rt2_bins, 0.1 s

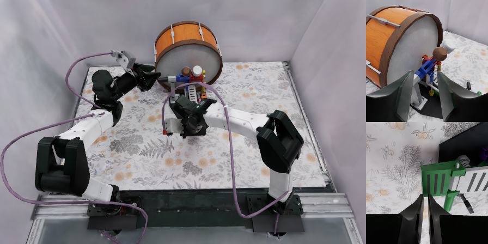R 286 -25 72, 21 14 -97, 97 9 23, 5. L 424 139 301, 65 -75 13, -76 -65 1, 36. Camera -126 23 853, 51 2 -86, 0 -100 -2

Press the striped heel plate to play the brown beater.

0 128 128 128 128 128 128 241 128 128 128 128 128 128 152
